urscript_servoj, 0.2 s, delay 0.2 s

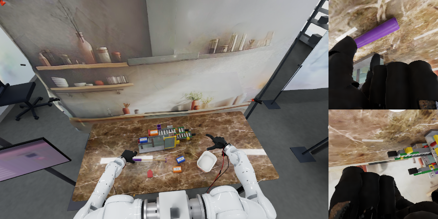R joints -98 -39 91 -84 -30 -28 7, 465 -361 145, 15 80 -58, -98 18 0, 96, tips -48 -73 210, -30 -213 203, -24 -127 100, -12 -129 91, 9 -120 82. L joints 93 -41 -71 -92 56 -13 -7, 432 276 46, -2 -36 -93, 100 -7 0, 41, tips -34 118 205, -19 164 198, -28 125 101, -16 122 93, 2 118 86. Camera -85 28 1237, 66 -3 -75, -7 -100 -2
servoj([-1.7159, -0.6844, 1.5873, -1.4740, -0.5150, -0.4816, 0.1268]) # right
rq_move(0) # right
set_thumb([-0.048, -0.073, 0.210]) # right
set_index([-0.030, -0.213, 0.203]) # right
set_middle([-0.024, -0.127, 0.100]) # right
set_ring([-0.012, -0.129, 0.091]) # right
set_little([0.009, -0.120, 0.082]) # right
servoj([1.6215, -0.7140, -1.2307, -1.5980, 0.9771, -0.2356, -0.1277]) # left
rq_move(150) # left
set_thumb([-0.034, 0.118, 0.205]) # left
set_index([-0.019, 0.164, 0.198]) # left
set_middle([-0.028, 0.125, 0.101]) # left
set_ring([-0.016, 0.122, 0.093]) # left
set_little([0.002, 0.118, 0.086]) # left

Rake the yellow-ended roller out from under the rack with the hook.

servoj([-1.7167, -0.6831, 1.5875, -1.4717, -0.5167, -0.4844, 0.1272]) # right
servoj([1.5975, -0.7370, -1.2071, -1.5454, 1.0036, -0.2563, -0.0972]) # left
rq_move(152) # left
